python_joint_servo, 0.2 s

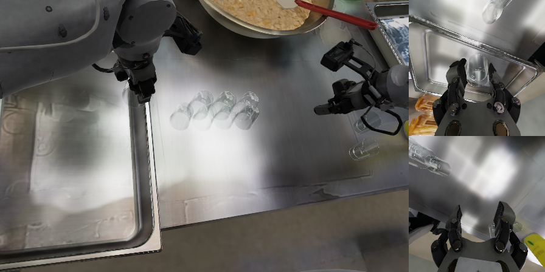R joints -2 -23 5 -97 -9 -5 63, 483 -306 132, 32 20 -93, 59 -81 3, 77. L joints -10 -57 8 -82 1 -18 -73, 485 138 156, 7 -12 -99, -91 -41 -1, 44. Camera 151 196 704, 37 -29 -88, -11 -96 26
right.servo_j([-0.043, -0.409, 0.082, -1.687, -0.151, -0.079, 1.105])
right.gripper.move(0.077)
left.servo_j([-0.179, -0.989, 0.140, -1.424, 0.010, -0.322, -1.273])
left.gripper.move(0.044)

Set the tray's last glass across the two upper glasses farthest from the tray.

right.servo_j([-0.062, -0.336, 0.082, -1.691, -0.151, -0.058, 1.053])
right.gripper.move(0.078)
left.servo_j([-0.191, -1.076, 0.125, -1.389, -0.014, -0.262, -1.294])
left.gripper.move(0.038)
